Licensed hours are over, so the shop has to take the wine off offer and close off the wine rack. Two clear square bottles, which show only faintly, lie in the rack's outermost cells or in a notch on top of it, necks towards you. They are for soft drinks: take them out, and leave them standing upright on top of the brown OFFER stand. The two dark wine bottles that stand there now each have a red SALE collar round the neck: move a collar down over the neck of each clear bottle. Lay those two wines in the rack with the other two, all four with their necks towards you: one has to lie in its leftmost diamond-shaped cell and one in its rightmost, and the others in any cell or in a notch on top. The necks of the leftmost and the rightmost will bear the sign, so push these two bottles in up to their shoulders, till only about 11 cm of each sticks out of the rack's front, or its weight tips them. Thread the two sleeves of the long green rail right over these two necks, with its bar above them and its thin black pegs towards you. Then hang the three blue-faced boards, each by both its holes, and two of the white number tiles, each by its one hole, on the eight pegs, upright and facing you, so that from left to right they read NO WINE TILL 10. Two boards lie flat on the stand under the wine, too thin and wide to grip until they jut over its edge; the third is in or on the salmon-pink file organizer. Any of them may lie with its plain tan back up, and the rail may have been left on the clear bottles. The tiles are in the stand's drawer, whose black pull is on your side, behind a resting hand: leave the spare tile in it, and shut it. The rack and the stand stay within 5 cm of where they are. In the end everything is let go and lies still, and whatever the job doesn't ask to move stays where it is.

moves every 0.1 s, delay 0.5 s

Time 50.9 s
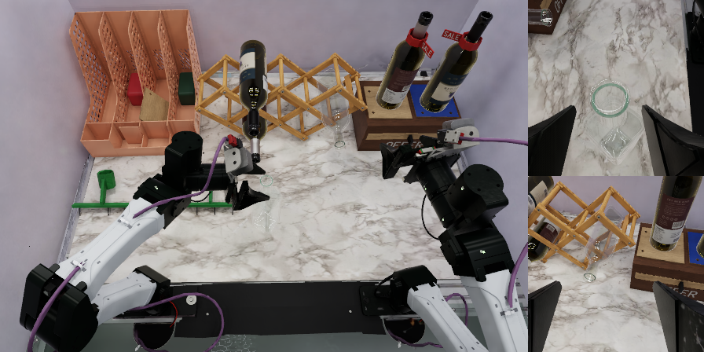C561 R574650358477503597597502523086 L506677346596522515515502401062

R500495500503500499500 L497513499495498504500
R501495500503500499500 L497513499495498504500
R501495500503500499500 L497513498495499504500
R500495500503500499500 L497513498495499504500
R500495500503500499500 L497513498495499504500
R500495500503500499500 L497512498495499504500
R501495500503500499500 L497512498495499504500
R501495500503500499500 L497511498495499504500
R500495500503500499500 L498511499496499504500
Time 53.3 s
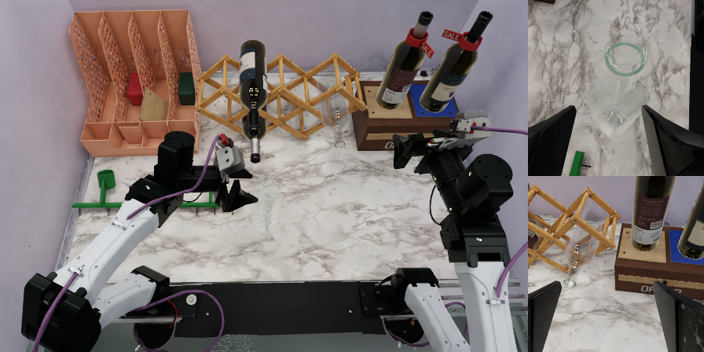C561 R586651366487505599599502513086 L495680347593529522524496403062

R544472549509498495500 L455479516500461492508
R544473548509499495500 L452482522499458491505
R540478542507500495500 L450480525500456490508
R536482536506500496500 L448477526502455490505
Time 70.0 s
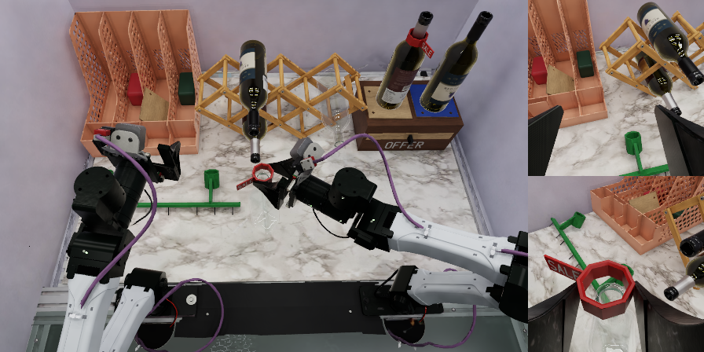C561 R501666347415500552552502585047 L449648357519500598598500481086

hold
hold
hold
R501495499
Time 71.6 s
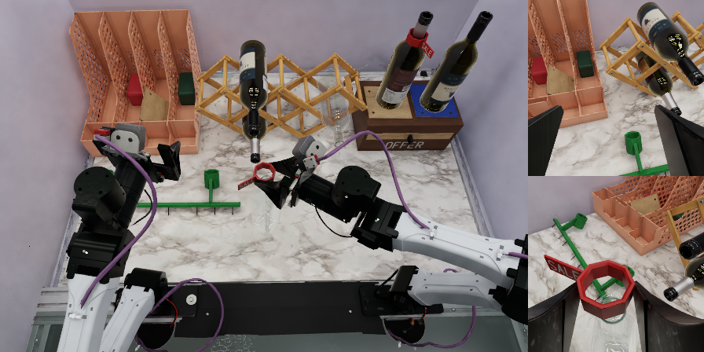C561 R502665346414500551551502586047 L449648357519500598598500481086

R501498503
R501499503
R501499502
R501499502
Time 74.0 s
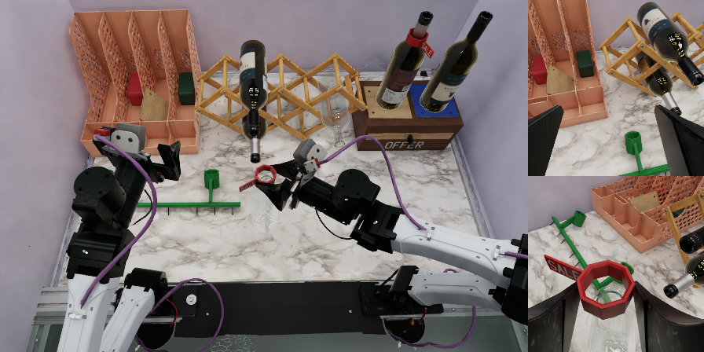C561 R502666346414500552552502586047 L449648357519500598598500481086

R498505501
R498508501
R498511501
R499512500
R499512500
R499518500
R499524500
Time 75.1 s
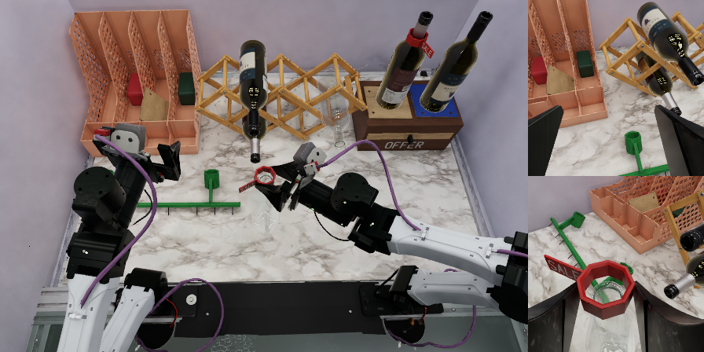C561 R502670346415498552552502585047 L449648357519500598598500481086

R499506500502500503490
R499502500
R500503500
R500503500
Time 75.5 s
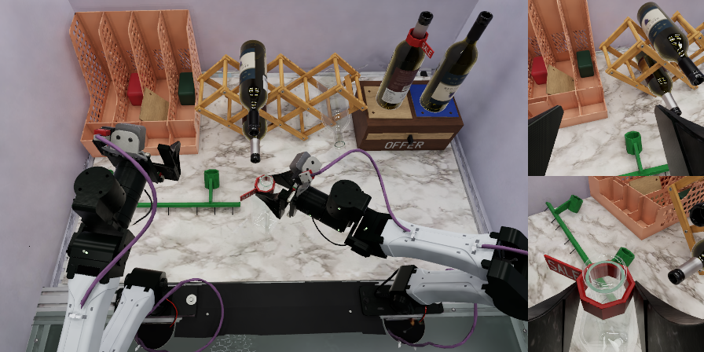C561 R502680346415503552552502585047 L449648357519500598598500481086

R500503500
R500503500
R500503500
R500503500
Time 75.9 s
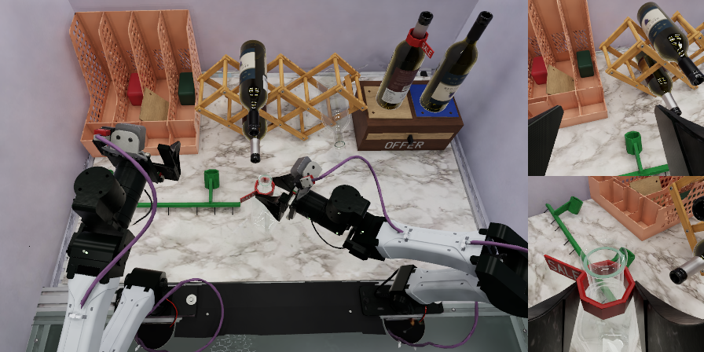C561 R502681346415499552552502585047 L449648357519500598598500481086

R500503500
R500503500
R500503500
R500503500
R500503500
R500503500
R500503500
R500503500
R500503500
R500503500
R500503500
R500503500
R500503500
R500502499
R500503499
R500503500
R500503500
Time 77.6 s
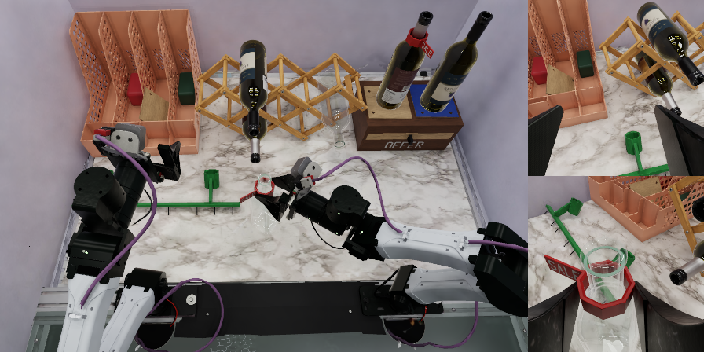C561 R502681347415498552552502585047 L449648357519500598598500481086

R500503499
R500503499
R501503500
R500503500
R500503499
R500502499
R500502499
R500503499499500499506
R500503500
R500502499
R500503499
R500503500
R500503499499500499516
R500502499499500499516
R501502499499500499514
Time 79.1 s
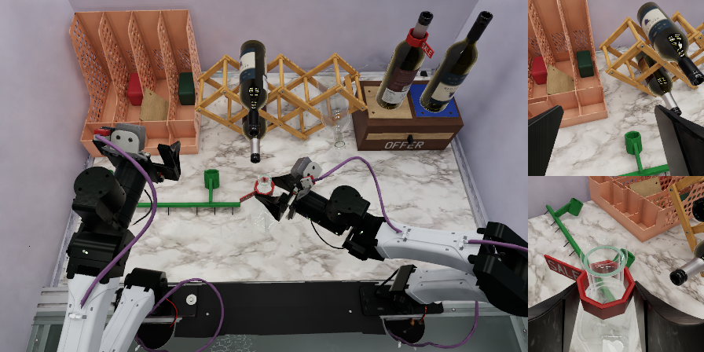C561 R502681347415498552552502585047 L449648357519500598598500481086

R501500499
hold
R500498499
R500497500
R512497492500500500505
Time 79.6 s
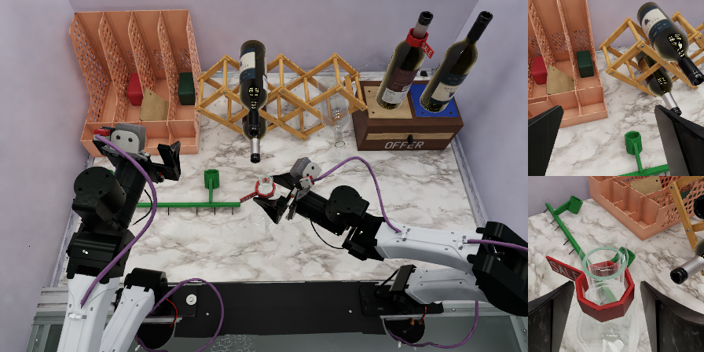C561 R502682347415500552552502585062 L449648357519500598598500481086

R524498485500500500505
R536493476502500499500
R542483471505501499500
R539468467511502494500
R536463464516504486500
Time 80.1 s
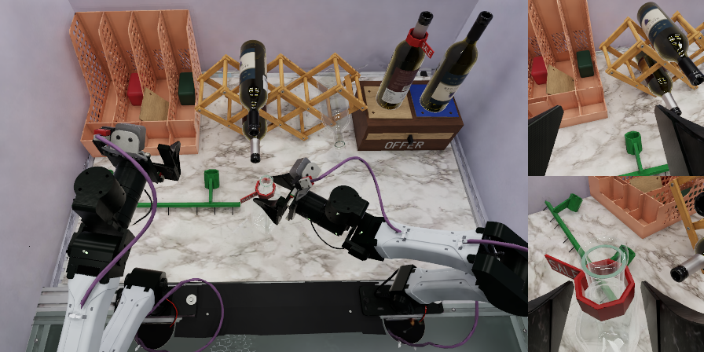C561 R503684346415501552552502585065 L449648357519500598598500481086

R538470472520504477500
R544472486524506471500
R548485511526506468500
R546500524526504466500
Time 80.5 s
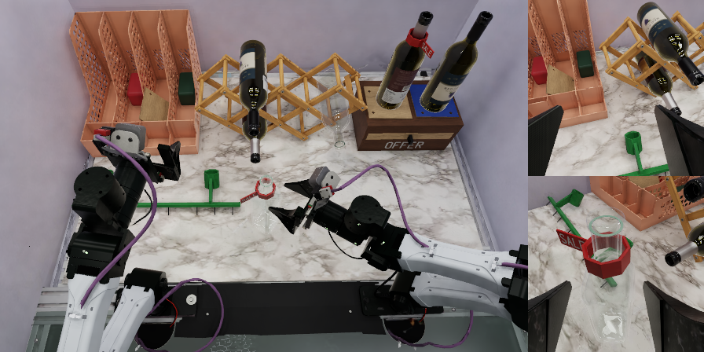C561 R514678339415497552552500585067 L449648357519500598598500481086

R540513537526499465500
R531520540524494464500
R522517538524486467500
R514512536525481470500
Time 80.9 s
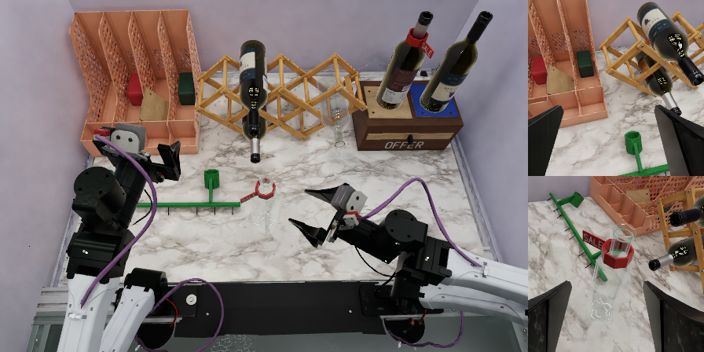C561 R524666330414499552550473583067 L449648357519500598598500481086

R525502529527479479500
R538492522530479488500
R544485519532479495496
R539488516533476496500
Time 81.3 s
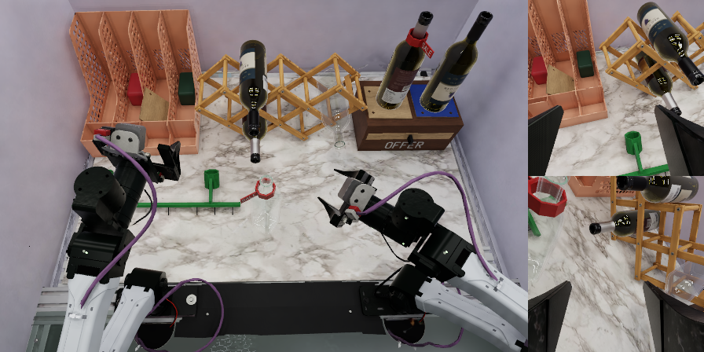C561 R539675347423518561542442570067 L449648357519500598598500481086

R526496518534473494500
R519504524533474492500
R506512530536476489500
R496513536540478486500
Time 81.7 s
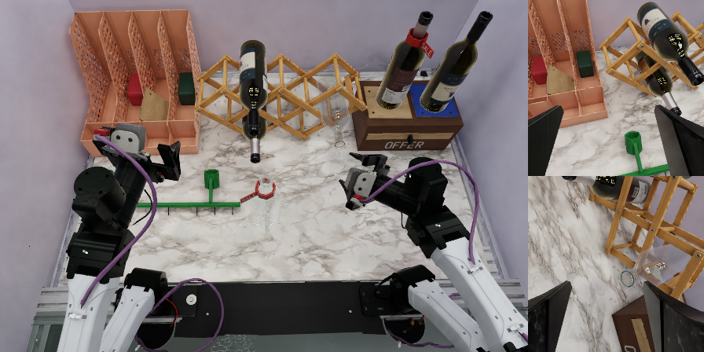C561 R556680362425523562527425560067 L449648357519500598598500481086

R483514532542481485500
R475516528541484485500
R472509518537487487500
R476503511532490490500
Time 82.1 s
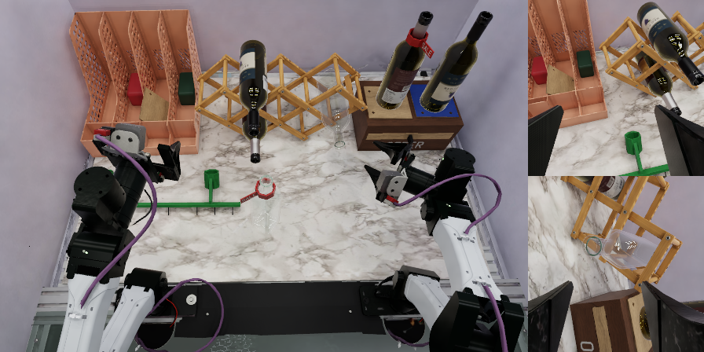C561 R568687372417515553515413547064 L449648357519500598598500481086

R485494507525494493500
R491490504518497495500
R493490502512498497500
R494492500507498498500
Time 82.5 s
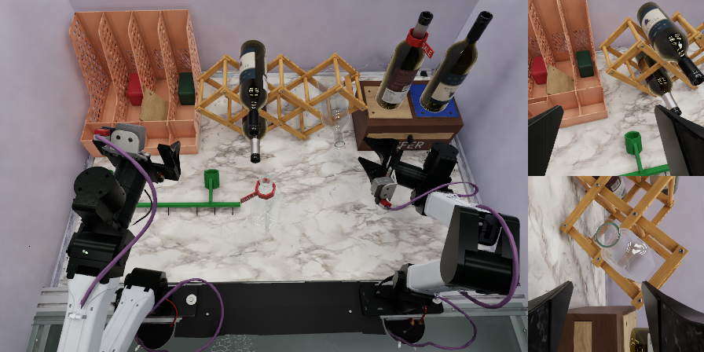C561 R564699382410512543498403523064 L449648357519500598598500481086

R495496499503499499500
R495499499
R495499499
R495499499
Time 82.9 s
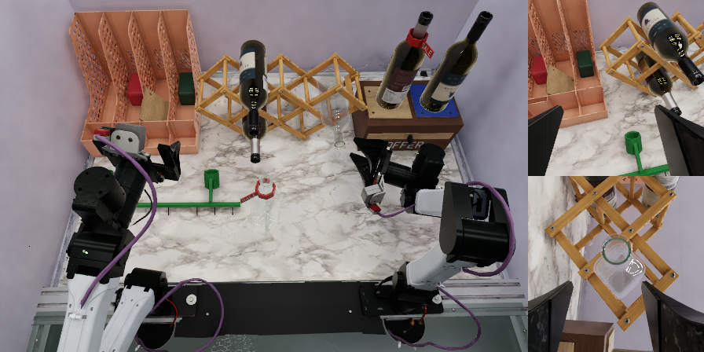C561 R561698384409508541492400503064 L449648357519500598598500481086

R495499499
R495500499
R495500499
R495500499
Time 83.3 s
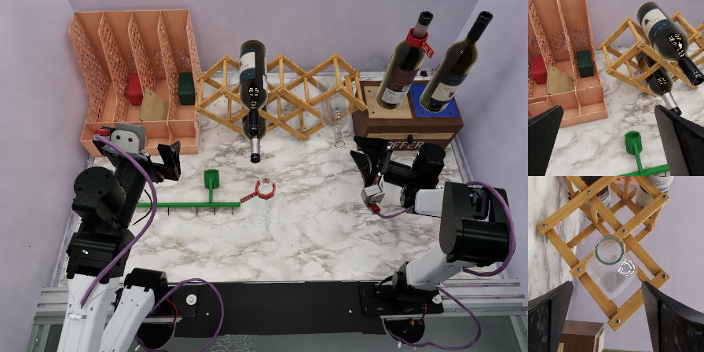C561 R561698384409508541492400501064 L449648357519500598598500481086

R495500499
R495500499
R496500499
R498500500
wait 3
R497496507500500500500
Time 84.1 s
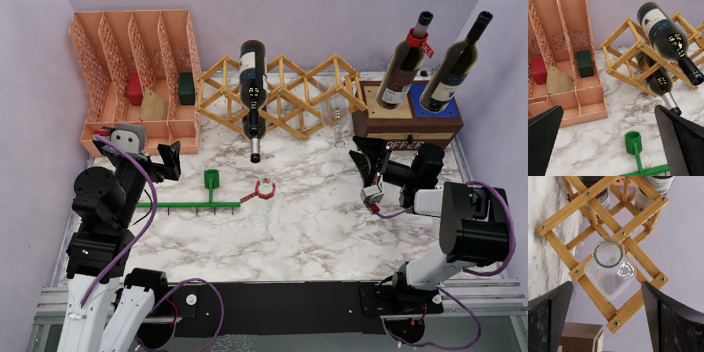C561 R560698384409508540492400501064 L449648357519500598598500481086

R495492514501499500500
R489493522
R485493529
R481496527
R479496523
R482494520501503501500
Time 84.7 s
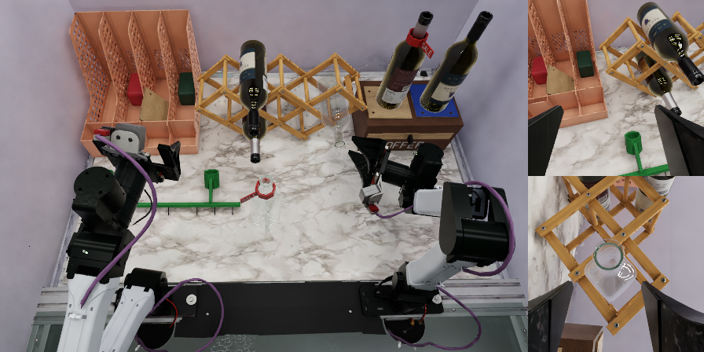C561 R559698384409508540491400500064 L449648357519500598598500481086

R484492520502503501500
R491490517502503501500
R495489515502503502500
R499489512502503502500
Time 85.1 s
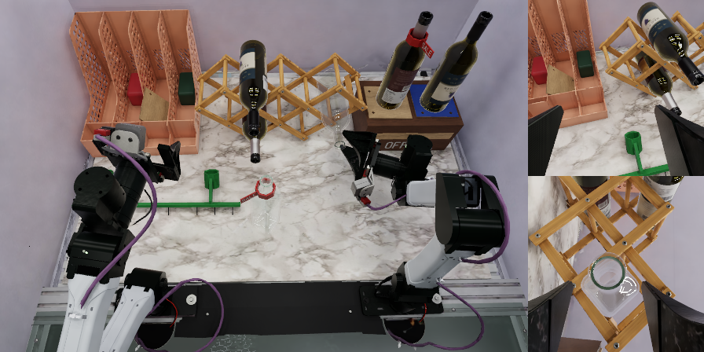C561 R553699389408509538490400501064 L449648357519500598598500481086

R500490510502502502500
R501494506
R501499502500501501500
R501499502500501501460
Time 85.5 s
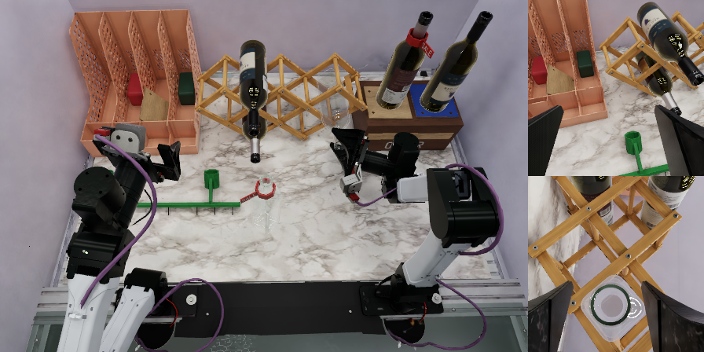C561 R548700392408510539490401502064 L449648357519500598598500481086

R501499502500500501460
R501499502500500501460
R501500501499500501471
R501499501499500501472
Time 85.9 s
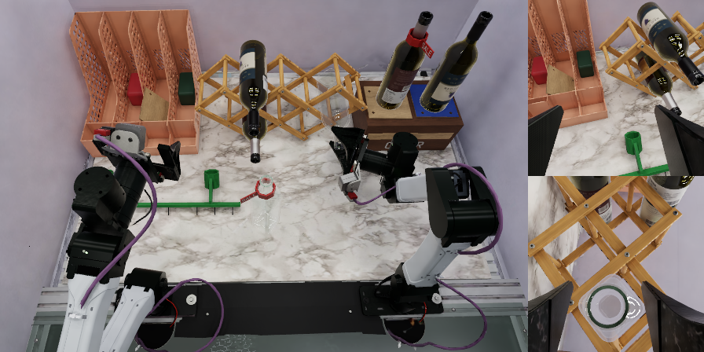C561 R548699393409509540490400501064 L449648357519500598598500481086

R501500501499500501472
R501500501
R501500501
hold
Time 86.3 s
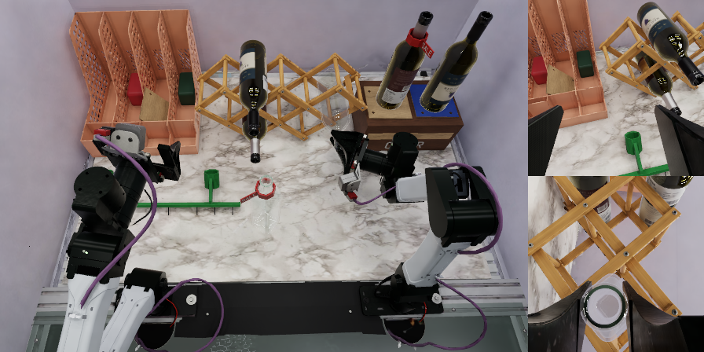C561 R548699393409509540490400501029 L449648357519500598598500481086

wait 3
R501470498515500500490
R500440494530499499490
R501441488529499499490
R502443482526499499490
R502446469526499499490
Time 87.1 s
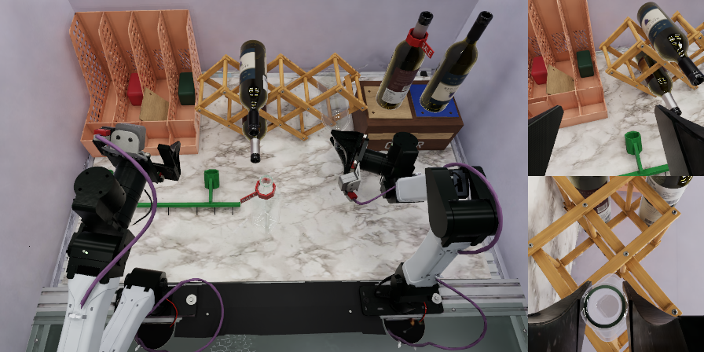C561 R548699393409509540491400501029 L449648357519500598598500481086

R500449459526498498490
R499454450525498498490
R497455448525497498490
R497456449525498498490
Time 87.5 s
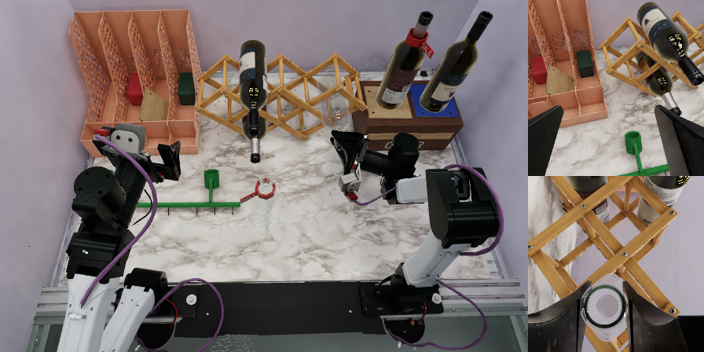C561 R548698391409508540492400501029 L449648357519500598598500481086

R499459452524499498490
R499462453523499498490
R499465454521499498490
R497464459518500500490
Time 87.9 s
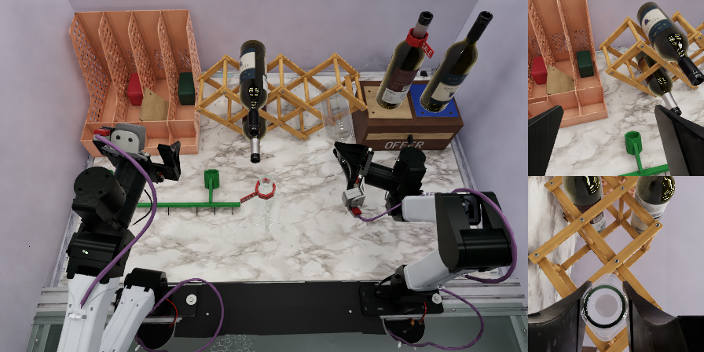C561 R549695377409507540492400500029 L449648357519500598598500481086

R494462463516499502490
R483441464507499515490
R475423463497499527490
R473412467489502536490
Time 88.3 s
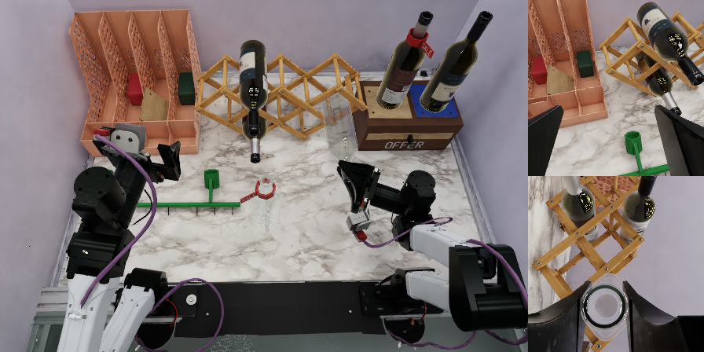C561 R549692361409506540492400496029 L449648357519500598598500481086

R479405475484506542490
R491406496480516543490
R501404514479526544490
R509409528480534542490
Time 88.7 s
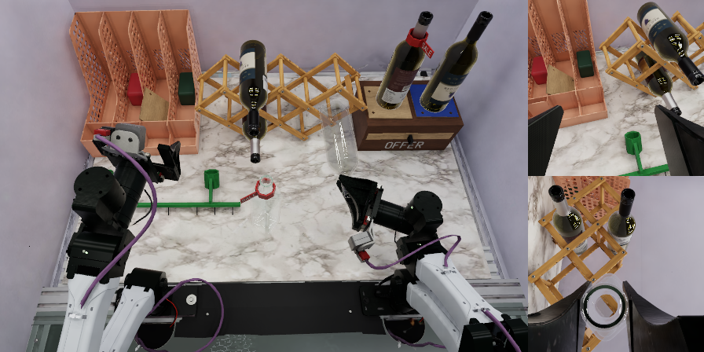C561 R543684348407498536501400498029 L449648357519500598598500481086

R514412535480539541490
R518412539482542541490
R521408539485544543490
R523406538487544544490
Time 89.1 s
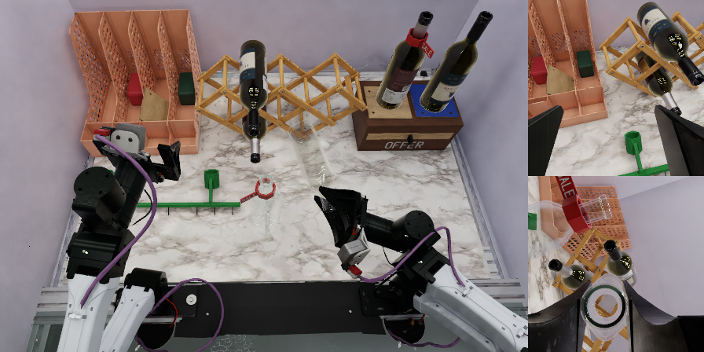C561 R529672337407485535526408530029 L449648357519500598598500481086

R524408538487544544490
R523417537485542543490
R521430535484540541490
R518446533482537537490
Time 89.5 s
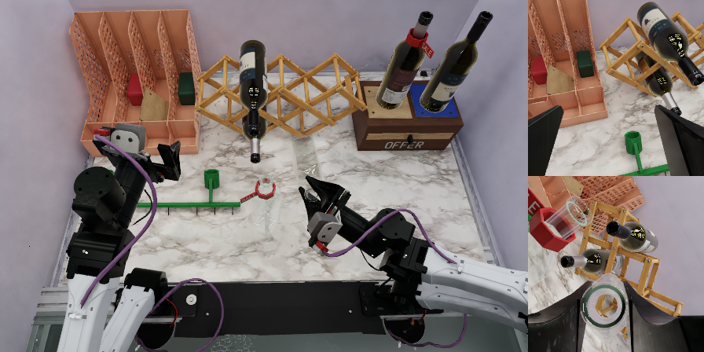C561 R523670345425492566547423544029 L449648357519500598598500481086

R515461533480535533490
R513477536479532530490
R514488539478531529490
R512506543479525527490
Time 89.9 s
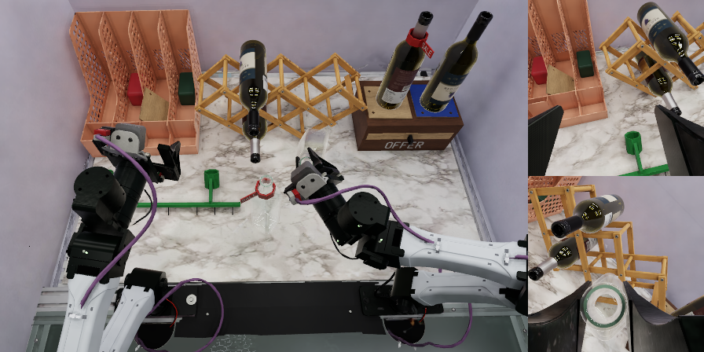C561 R523653359465490593583451526029 L449648357519500598598500481086

R509520545479520526490
R507529543481514524490
R503529540483509522490
R499516530488505521490
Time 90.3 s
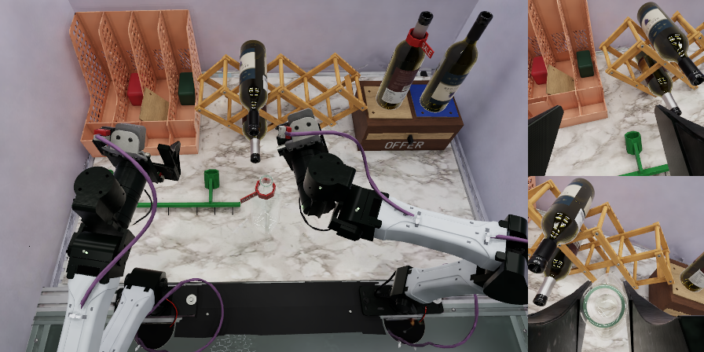C561 R521649371494507600597477508029 L449648357519500598598500481086

R497500523494503519490
R496490513497502515490
R497487507499501510490
R499480505503502507490
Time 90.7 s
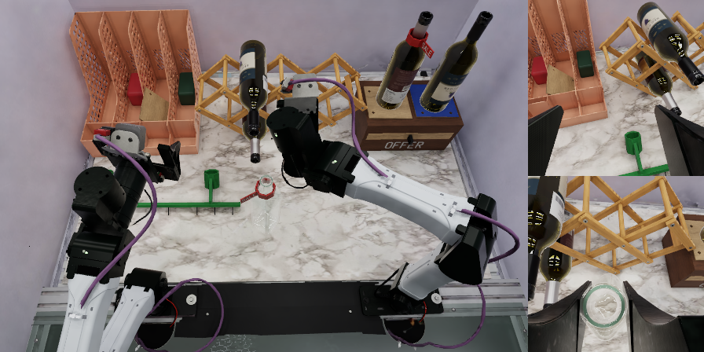C561 R523663384507529595599490496029 L449648357519500598598500481086

R502475505505502506490
R503469506507503506490
R503466507508503507490
R504465508509503507490
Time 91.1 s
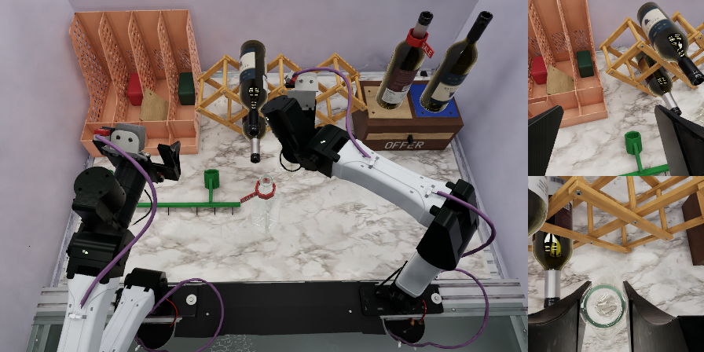C561 R522674388505544590600497495029 L449648357519500598598500481086

R504464508509503507490
R504464508509504506490
R504464508510504506490
R504464508510504506490
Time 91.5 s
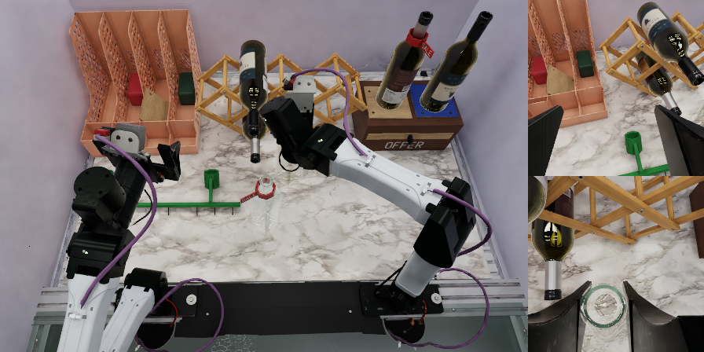C561 R521677387504547588600497497029 L449648357519500598598500481086

R504463509510504506490
R504463509510504506490
R504463509510504506490
R504463508510504506490
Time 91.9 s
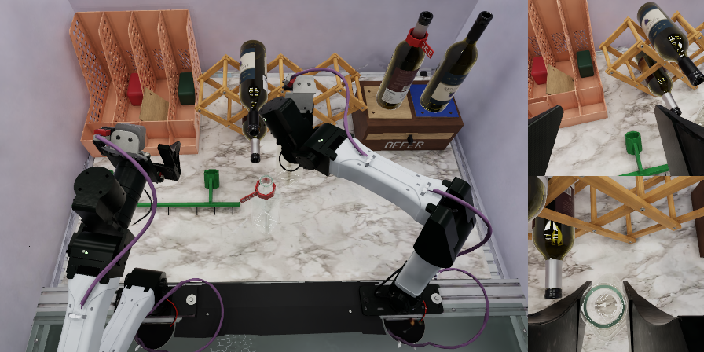C561 R521677387504548588600497497029 L449648357519500598598500481086

R504463509510504506490
R504465508509504506490
R505468508509504506490
R505469507509504505490
R505470507509504505490
R505470507509504505490
R505470507509504505490
R505470507509504505490
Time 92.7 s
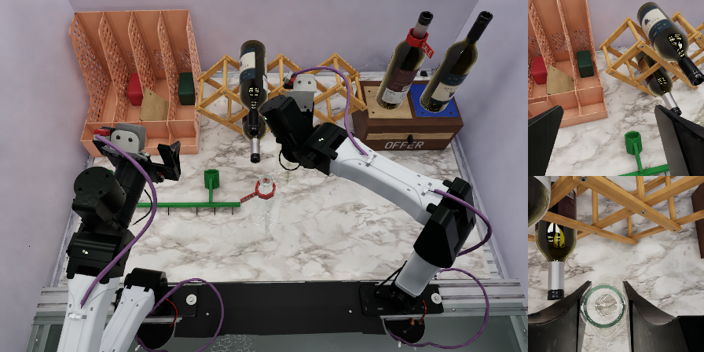C561 R521676387504547588600498497029 L449648357519500598598500481086

R505470507509504505490
R505470507508504505490
R504472506507503505490
R504478503506502504490
R503485500504501502490
R503489498
R509495493502499499490
R515501488502498498490
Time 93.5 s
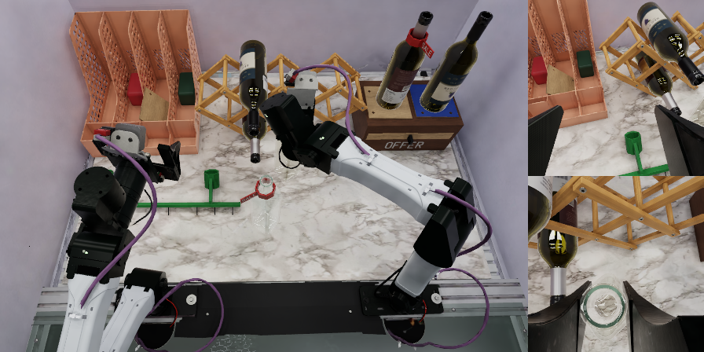C561 R521672389505543590600501494029 L449648357519500598598500481086

R515511489501498498490
R512521491
R506523496
R501524499
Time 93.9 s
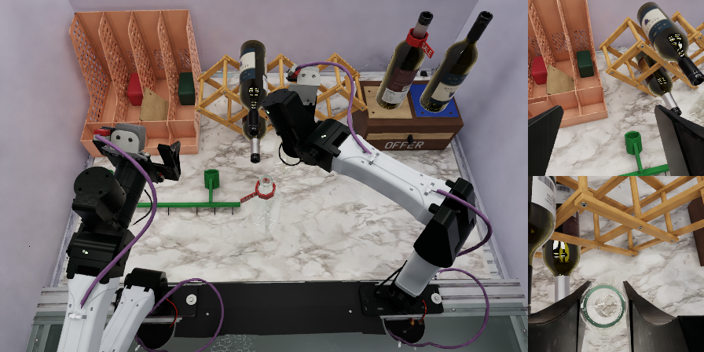C561 R521671390505542591600502493029 L449648357519500598598500481086

R501517499
R500510499
R500506499
R501506498
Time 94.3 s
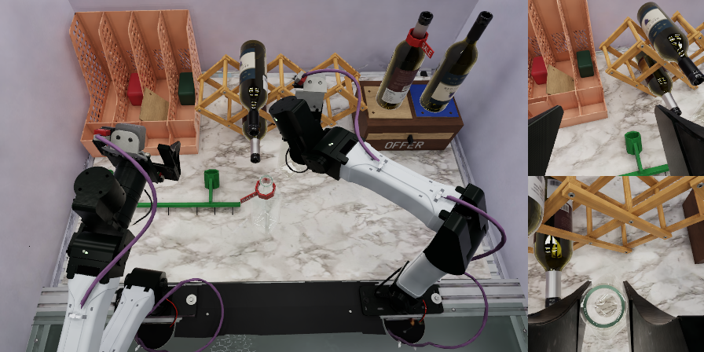C561 R525674387505541591600501494029 L449648357519500598598500481086

R498517499497499497490
R495528500494499495490
R495528500494499495534
R495526499494499495534
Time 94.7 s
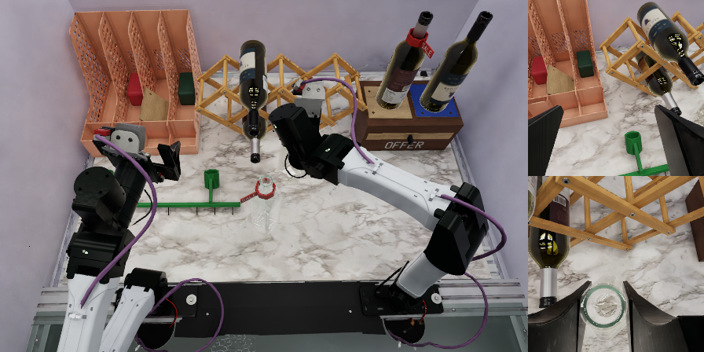C561 R524677388505541591600502494029 L449648357519500598598500481086

R497519498495499496532
R499519496495498496500
R499523495493498495500
R500526494493498494500
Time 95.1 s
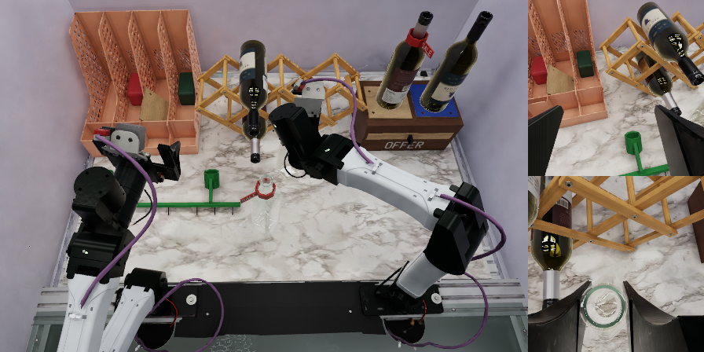C561 R524679388505541591600501494030 L449648357519500598598500481086

R500527493492498494500
R500527493492498494500
R500527493492497494500
R500527493492497494500
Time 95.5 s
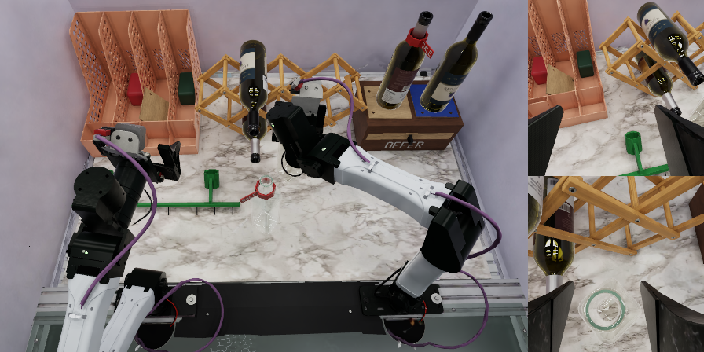C561 R523677390505539592600503493062 L449648357519500598598500481086

R500527493492497494500
R500527493492497493500
R500528493492497493500
R501527493492497493500
R500527493492497493500
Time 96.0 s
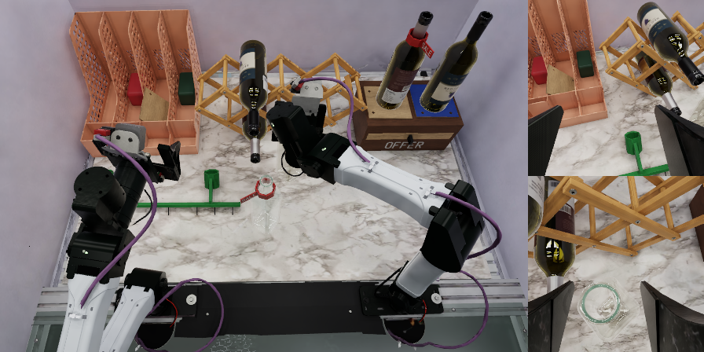C561 R523677390505539592600503493062 L449648357519500598598500481086

R500527493492497493500
R500527493492497493500
R500527493492497493500
R501527493492497493500
R501526493492497494500
R500524494493498495500
R500520494494498496500
R500519495495498496500
R500518495495498496500
R500517495495498497500
R500517495495498497500
R500517495495498497500
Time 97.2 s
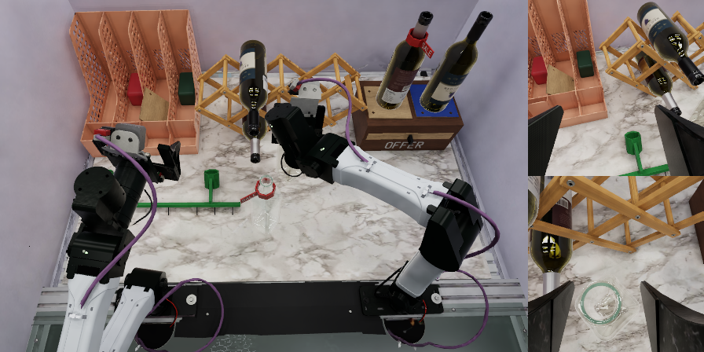C561 R523679389505541591600501494062 L449648357519500598598500481086

R500517495495498496500
R500517495495498496500
R500516495495498497500
R500514496496499497500
R501513496497499498500
R501512496497499498500
R501512496497499498500
R500510496497499498500
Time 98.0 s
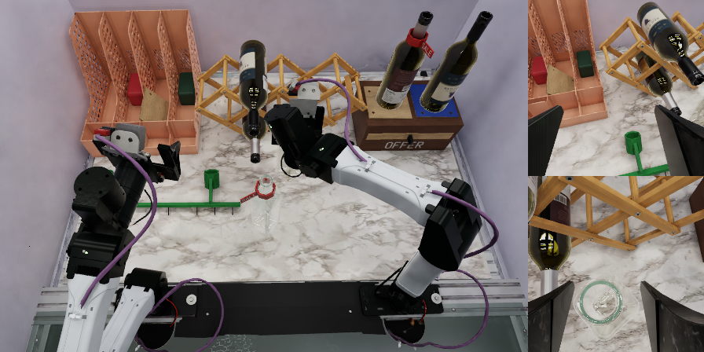C561 R523680389505542591600500494062 L449648357519500598598500481086

R500510497497499498500
R500510497497499498500
R500503489498498500500
R499496482499498501500
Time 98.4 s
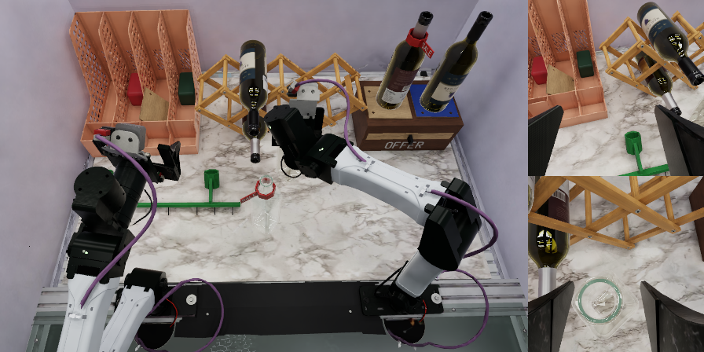C561 R523681389506543590600499494062 L449648357519500598598500481086

R498483470500498503500
R497469461501499504500
R505468455500500504500
R515472457499502503500
R539471461496502506510
R558469462493502508510
R573465467494507512511
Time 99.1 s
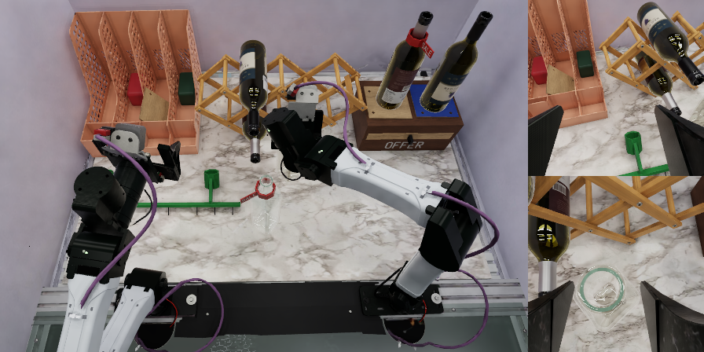C561 R521680384503544590600499497062 L449648357519500598598500481086

R580466472495513515505
R580475483497518513507
R576483490496519511500
R573487502497515507506
